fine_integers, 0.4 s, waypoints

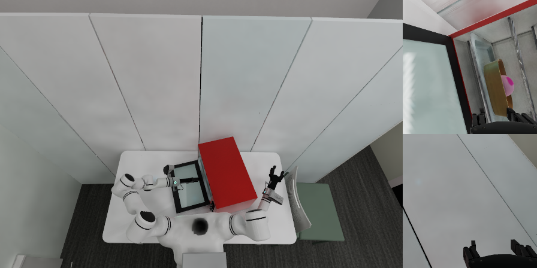R 372 -518 165, 85 -48 21, -32 -80 -51, 62. L 330 6 117, 21 -88 -42, -13 -46 88, 38. Camera -148 12 1445, 53 -2 -85, -2 -100 2
37238,-51791,16535,-16947,9855,-24181,6200,32991,606,11723,20212,40,3024,3822

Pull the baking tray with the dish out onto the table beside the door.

37239,-51791,16535,-16947,9854,-24181,6200,33962,-2848,9969,20992,2554,1381,2798
